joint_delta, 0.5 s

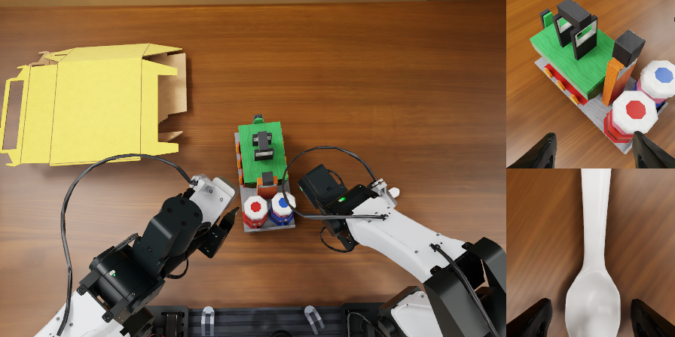R joints 33 86 37 -40 20 92, 205 -183 18, 18 -29 -94, -86 -51 -1, 52. L joints -41 45 33 -28 -4 -2, 205 76 177, 60 -48 -64, -63 -78 -2, 51. Camera 28 21 917, 31 0 -95, -1 -100 0

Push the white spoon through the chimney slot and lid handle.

R500502497503499500495 L500500500500500500499
